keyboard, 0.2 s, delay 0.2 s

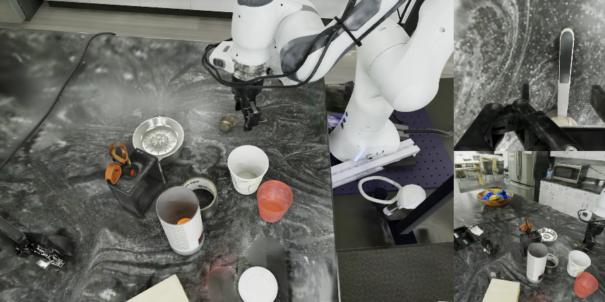R 44 697 567, -3 100 -1, 29 -1 -96, 67. Camera 722, 0 83 55, 100 0 0

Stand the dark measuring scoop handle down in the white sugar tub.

> a5 s2 i2 l7 x1
